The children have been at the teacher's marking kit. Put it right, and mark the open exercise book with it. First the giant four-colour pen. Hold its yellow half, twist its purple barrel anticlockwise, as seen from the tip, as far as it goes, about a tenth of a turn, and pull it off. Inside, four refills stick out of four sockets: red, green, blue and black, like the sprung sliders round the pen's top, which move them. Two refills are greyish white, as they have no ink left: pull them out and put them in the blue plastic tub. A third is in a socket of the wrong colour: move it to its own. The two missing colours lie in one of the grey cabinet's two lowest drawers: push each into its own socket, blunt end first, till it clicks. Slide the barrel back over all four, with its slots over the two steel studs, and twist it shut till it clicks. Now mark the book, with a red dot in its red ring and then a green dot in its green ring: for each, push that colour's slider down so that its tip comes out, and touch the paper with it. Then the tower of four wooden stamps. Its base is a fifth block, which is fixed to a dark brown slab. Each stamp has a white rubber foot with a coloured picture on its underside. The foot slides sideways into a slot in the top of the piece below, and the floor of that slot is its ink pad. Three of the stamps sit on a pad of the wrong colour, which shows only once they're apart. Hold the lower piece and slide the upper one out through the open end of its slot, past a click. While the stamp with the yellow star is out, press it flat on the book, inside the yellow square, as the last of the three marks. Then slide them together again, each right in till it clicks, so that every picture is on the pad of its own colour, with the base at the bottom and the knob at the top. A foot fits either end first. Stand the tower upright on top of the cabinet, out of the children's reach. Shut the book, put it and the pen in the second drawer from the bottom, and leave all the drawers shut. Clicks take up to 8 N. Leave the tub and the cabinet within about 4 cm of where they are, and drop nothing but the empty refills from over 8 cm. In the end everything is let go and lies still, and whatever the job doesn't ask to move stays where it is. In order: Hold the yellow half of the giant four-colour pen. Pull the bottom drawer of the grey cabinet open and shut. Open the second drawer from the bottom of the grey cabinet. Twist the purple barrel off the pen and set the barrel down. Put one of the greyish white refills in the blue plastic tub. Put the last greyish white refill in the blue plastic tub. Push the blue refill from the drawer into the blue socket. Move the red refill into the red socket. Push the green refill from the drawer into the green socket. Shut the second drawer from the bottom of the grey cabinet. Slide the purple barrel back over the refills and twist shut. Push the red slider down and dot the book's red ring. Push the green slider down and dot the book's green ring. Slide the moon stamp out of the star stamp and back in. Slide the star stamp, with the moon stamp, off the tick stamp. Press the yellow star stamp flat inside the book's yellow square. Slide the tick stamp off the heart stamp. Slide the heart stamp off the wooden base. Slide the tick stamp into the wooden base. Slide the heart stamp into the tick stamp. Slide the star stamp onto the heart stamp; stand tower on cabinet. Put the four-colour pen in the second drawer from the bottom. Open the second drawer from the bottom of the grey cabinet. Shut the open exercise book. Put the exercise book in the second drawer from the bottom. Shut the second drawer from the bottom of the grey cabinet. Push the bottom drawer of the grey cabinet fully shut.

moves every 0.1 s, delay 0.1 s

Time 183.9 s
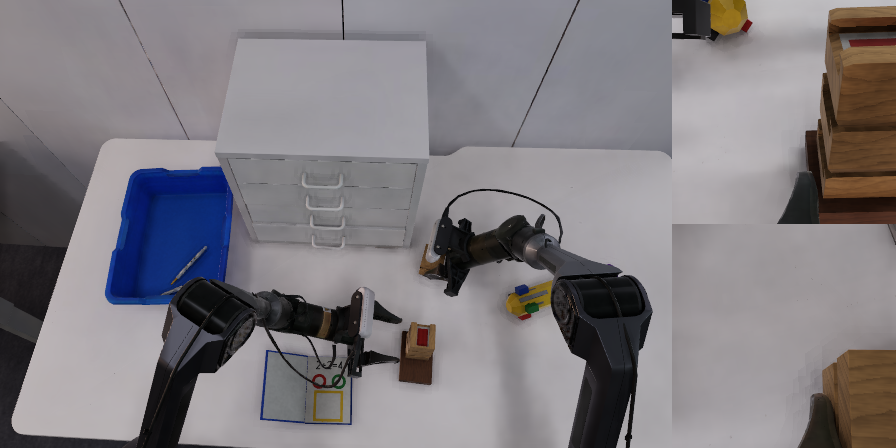C562 R547747355445582515529503596046 L526736313590543491489501401069

R500496509504500499490
R500496509504500499490
R500496509504500499490
R500496509503500499490
R500496507
R500497505
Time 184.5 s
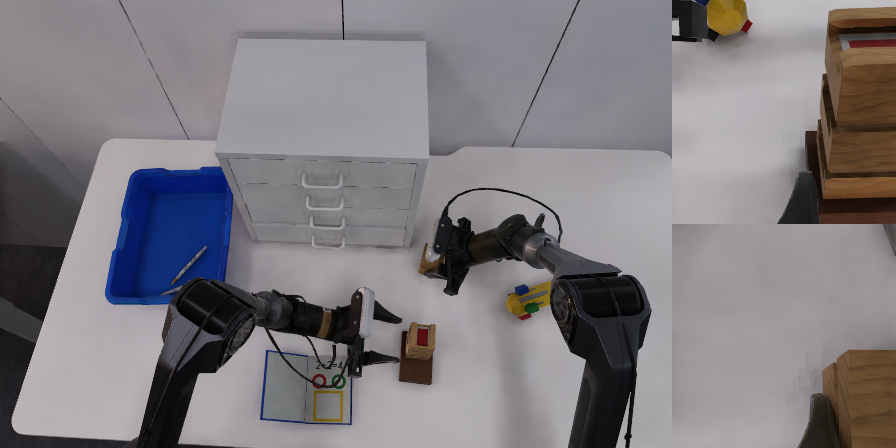C562 R547747357445582515529501596046 L526735313590543491489501401069

R500497503
R500497502
R500497502
R500497501
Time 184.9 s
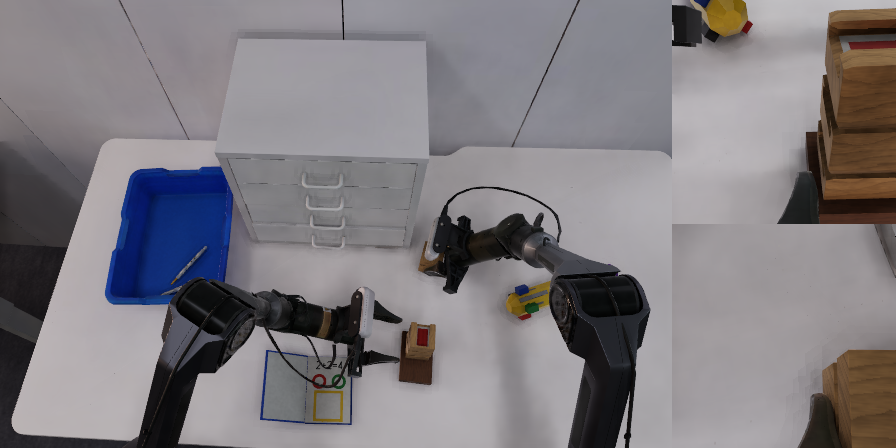C562 R547747357446582516529500596046 L526735313590543491489501401069

R500497500
R500497500
R500498500
R500498500
R500498500
R500498500
R500498500
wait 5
R499498500500500501526 L508503500
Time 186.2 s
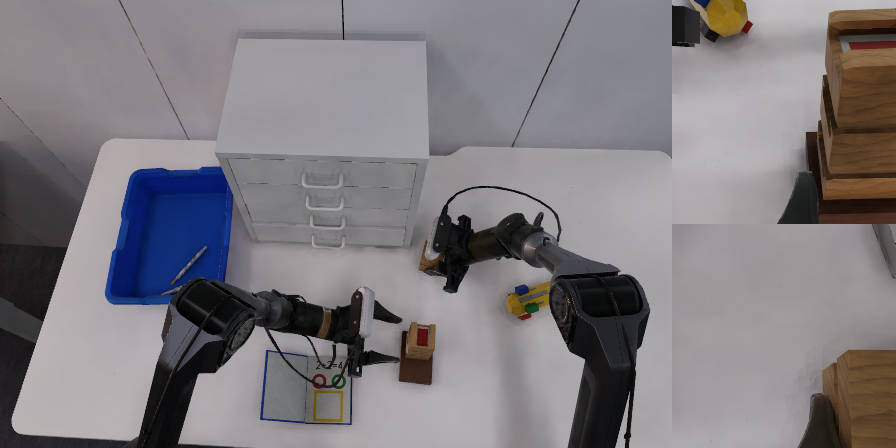C562 R547747357446583516529500596046 L526735313590543491489501401069

R499498500500500501526 L515506501
R499499500501500500521 L521509501
L523512502
R503498499 L519513503
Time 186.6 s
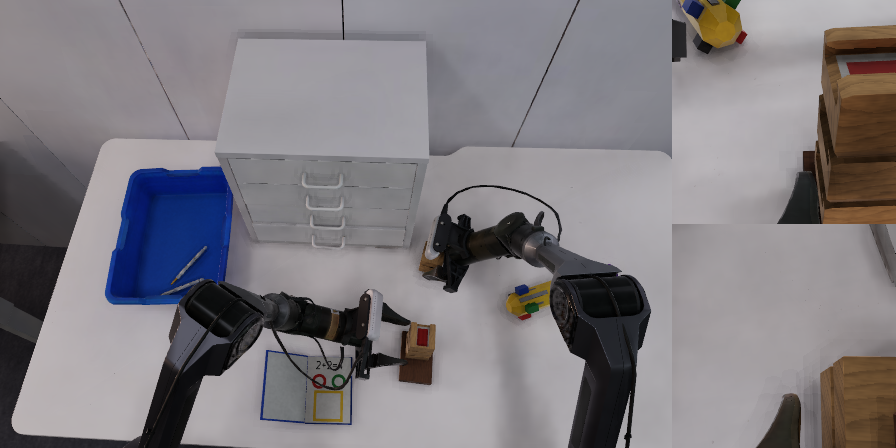C562 R547746358446582517528499596070 L532736312591541489487502401069

R505496498 L515513503
R511487496 L509510505
R515481493 L504508505
R530474485503505497500 L501507505
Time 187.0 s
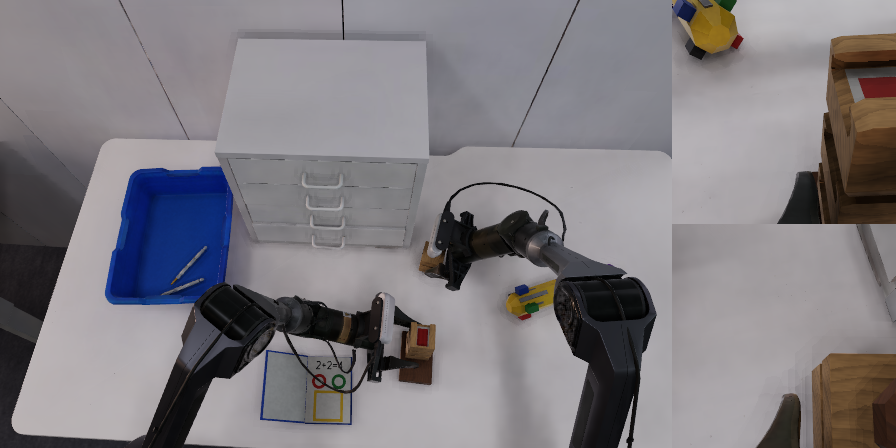C562 R549741358445582518529498596070 L536737311591541489487502401069

R542470478506510493500 L500507505
R537469464507510491500 L500507505
R527469454507508490500 L500507505
R502474445502500492500 L500506504
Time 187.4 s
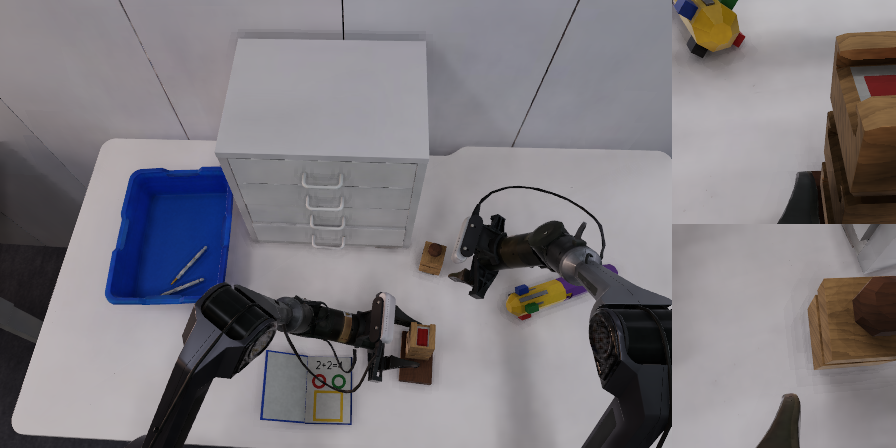C562 R559730349452583528537490592070 L536738311590542490488502401069

R482480440497494495500 L500503503
R469486437492488497500
R464490433488485497500
R461499434488483495500
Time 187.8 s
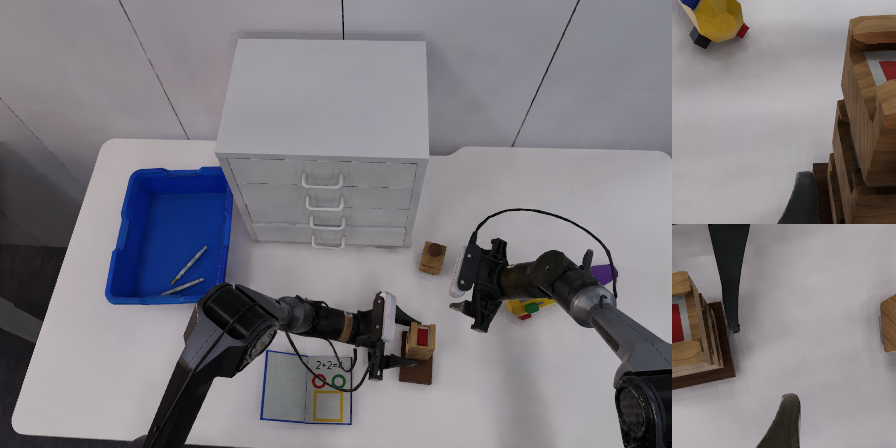C562 R553721331455586523530490595070 L536739312590543490489502401069

R459506437489482492500
R474508458493487494500
R489506478496494496500
R499505493498498498500
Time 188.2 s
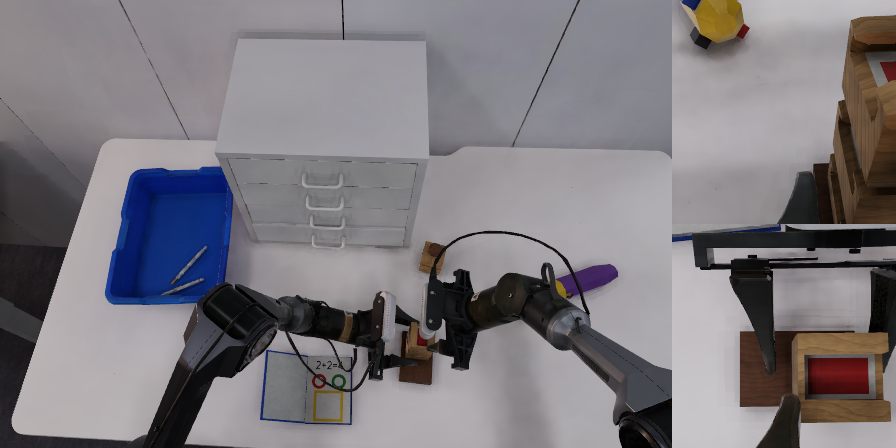C562 R541721314457590506512499599070 L536739312590543490489502401069

R501504497
R501504497
R501504497
R501504497
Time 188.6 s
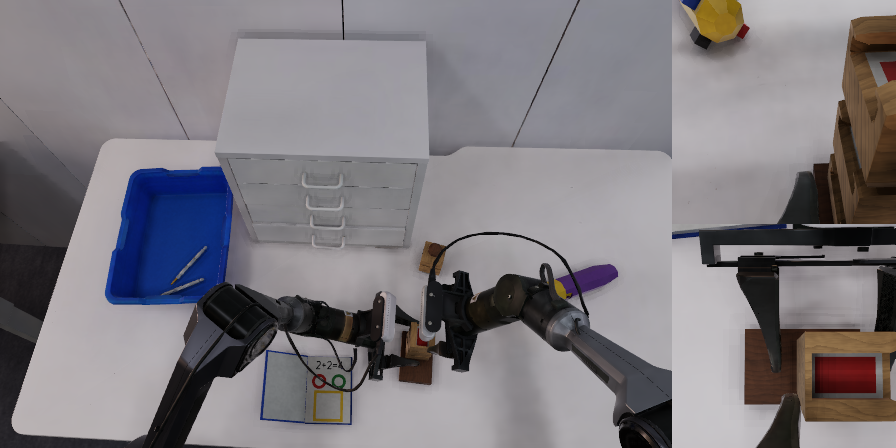C562 R541721313457590506512499599070 L536739312590543490489502401069

R501503497
R500503498
R500502499
R500502499
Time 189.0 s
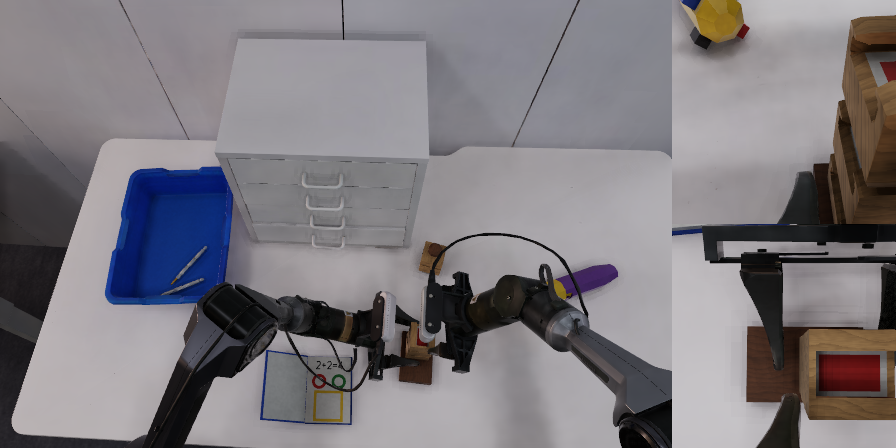C562 R541721313457590505512500599070 L536739312590543490489502401069

hold
hold
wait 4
R496506498 L500500500500500500460
R492512495 L500500500500500500460
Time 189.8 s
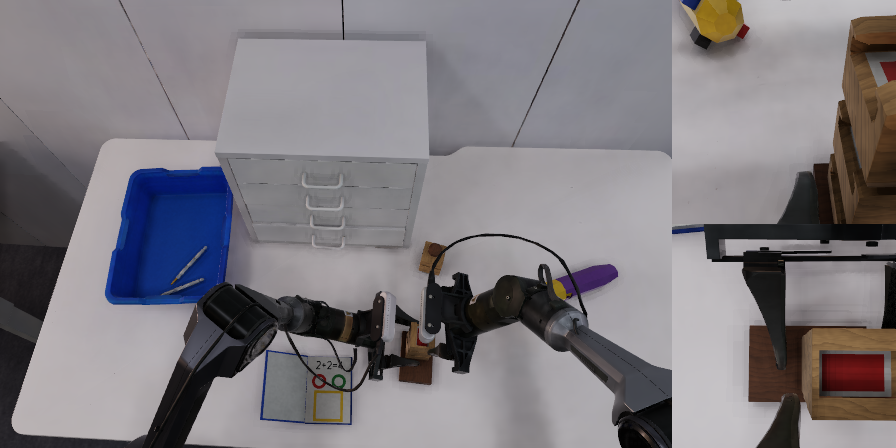C562 R541722312458591504511501599070 L536739312590543490489502401055

R490519497 L500500500500500500460
R488521502 L500500500500500500460
R489518506503502501500 L500500500500500500460
R491514506503501501500 L500500500500500500460
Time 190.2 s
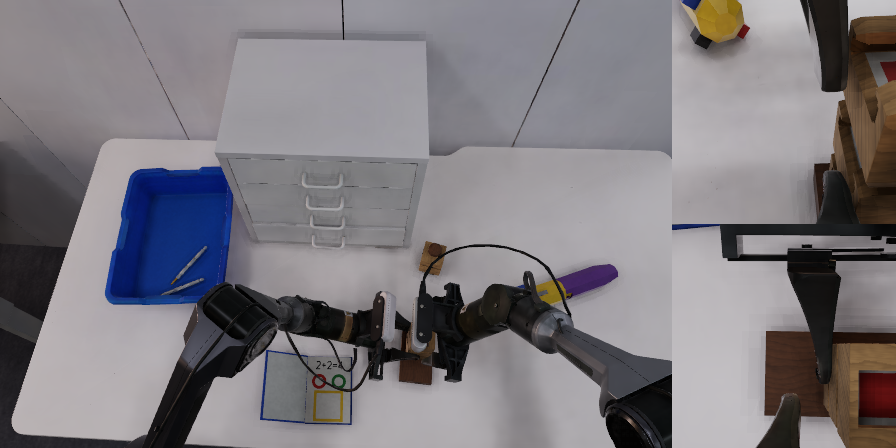C562 R538728310459591502511503599070 L536739312590543491489502401045

R494507506
R497502505
R498500504
R498499504
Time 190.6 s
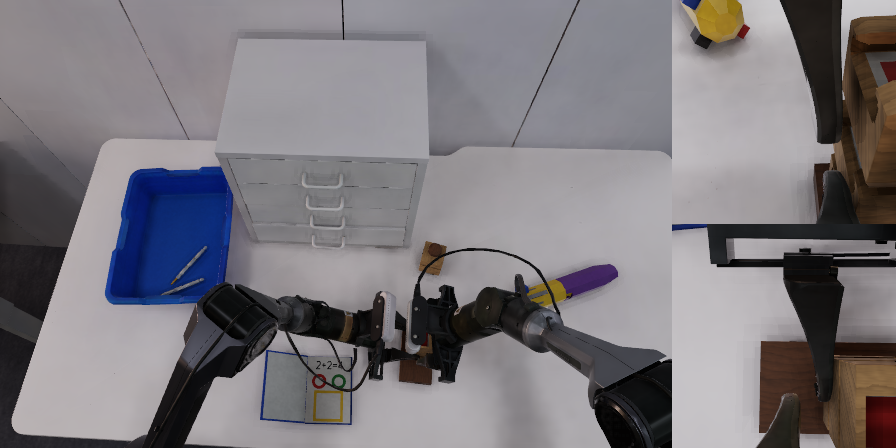C562 R537731310459591503511502599070 L536739312590543491489502401046

R498499504
R499499503
R499499503
hold
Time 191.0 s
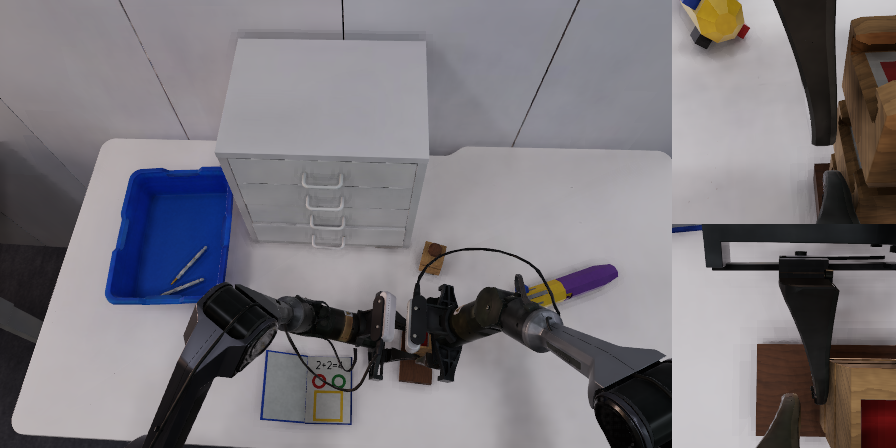C562 R536731311458591504511501599070 L536739312590543491489502401046

R500499501500501500460
R500500500500500500460
R500500500500500500460
R500500498499500500460
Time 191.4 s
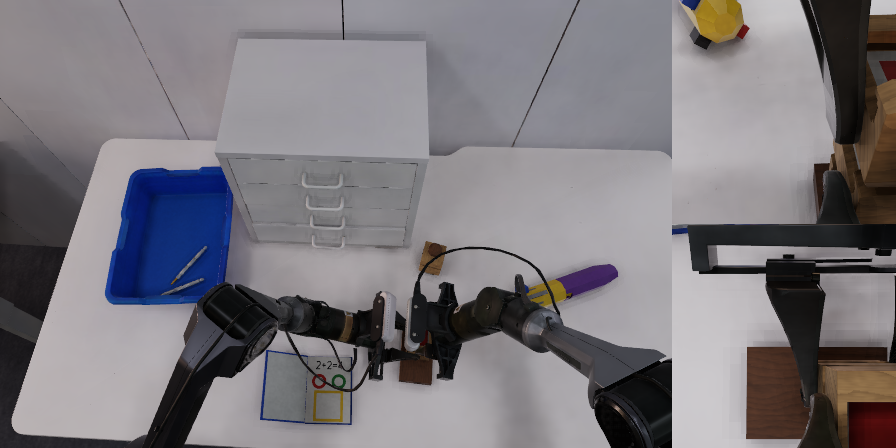C562 R536731312458591506512499599046 L536739312590543490489502401046

R500500499499500500460
R500500499499500500460
hold
hold
hold
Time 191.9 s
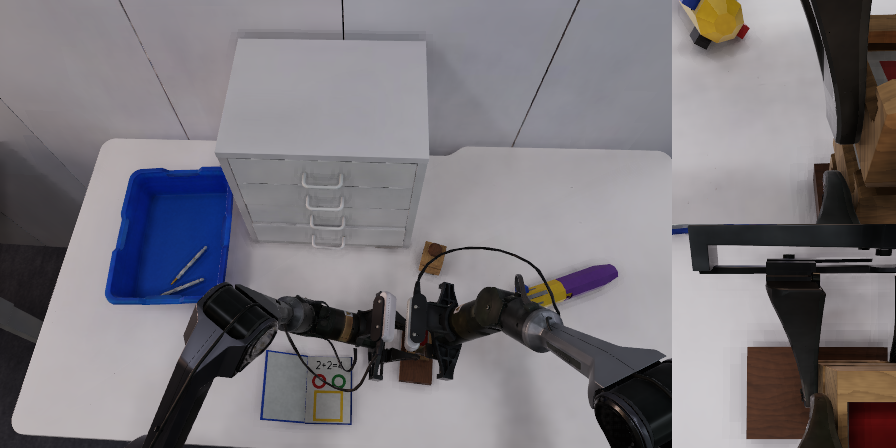C562 R536731312458591506512499599046 L536739312590543490489502401046

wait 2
R500499503
R500499506501500500490
R500498510502501500490
R500497514503501500490
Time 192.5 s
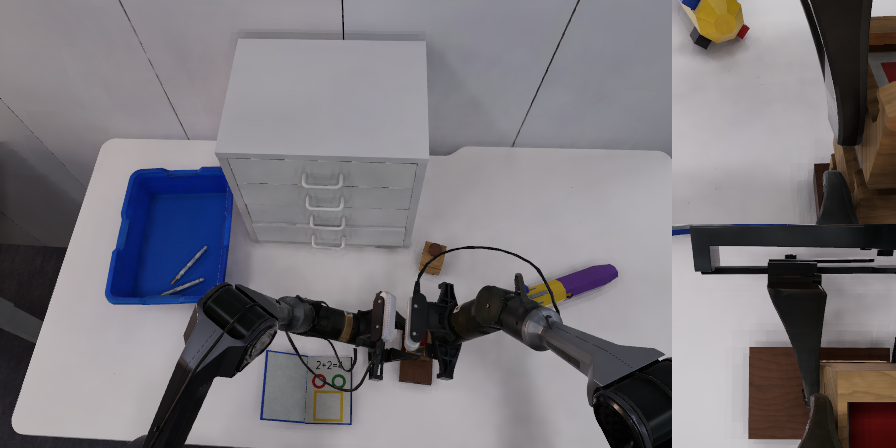C562 R536731312458591505512500599046 L536739312590543490489502401046

R501496517504502500490
R501495520505502501490
R500494522506502501490
R500493524507503501490 L501500498
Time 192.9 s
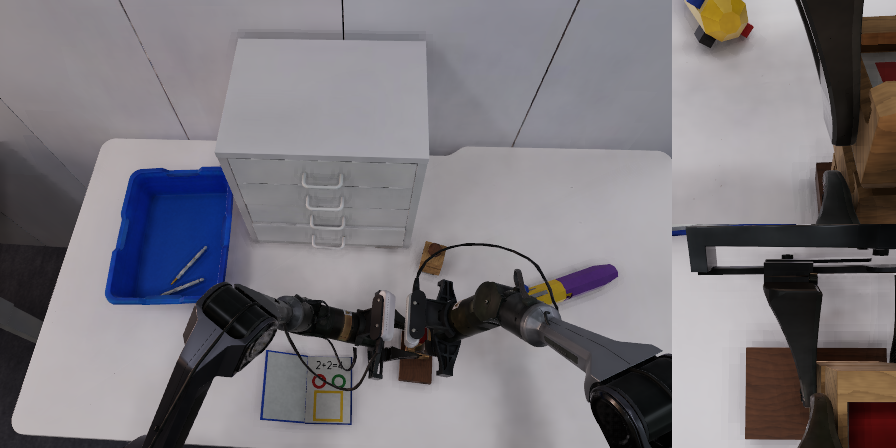C562 R536731313458591504512501599046 L535739313590543491489502401046

R500492526508503501490 L500500498
R500492528509503501490 L501500498
R500491530509503501490 L501500498
R500490532510503501490 L500500498
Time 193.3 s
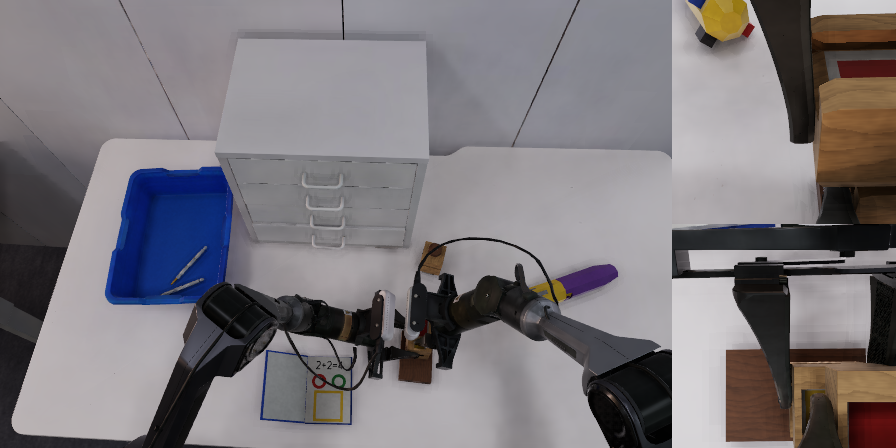C562 R537731317458590506513499599046 L535739313590543491490502401046

R500490527509503501490 L500500497
R500491522508502501490 L500500497
R499491520508502501490 L500500497
R499491519508502501490 L501500497
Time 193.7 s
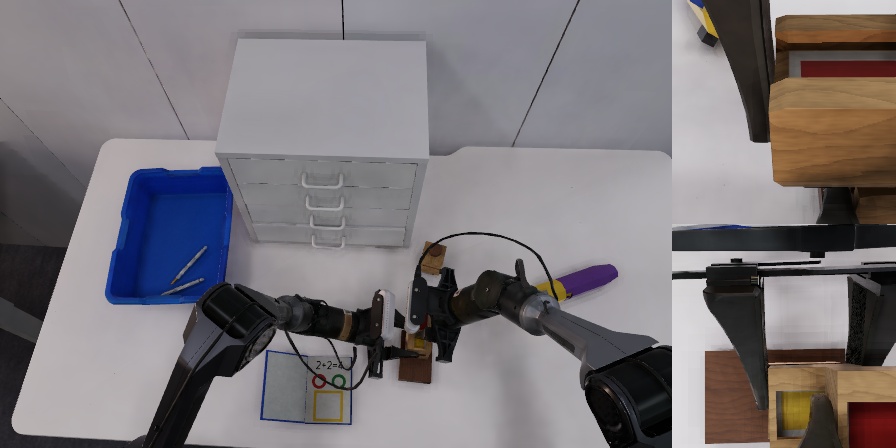C562 R537731320458590508513498599046 L535739313590543492490502401046

R499491519508502501490 L501500497
R499491518507503501490 L500500497
R499491516506502501490 L500500498
R498492513505502501490 L500500497
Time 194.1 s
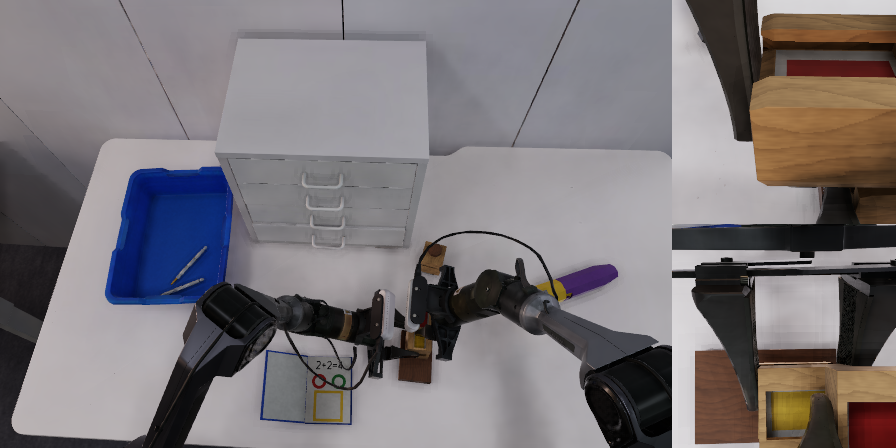C562 R537730321458590510513495599046 L535739314590543492490502401046

R499493511504502501490 L500500497
R499494508503501501490 L500501497
R500499498
R501506488496499499490 L498500503
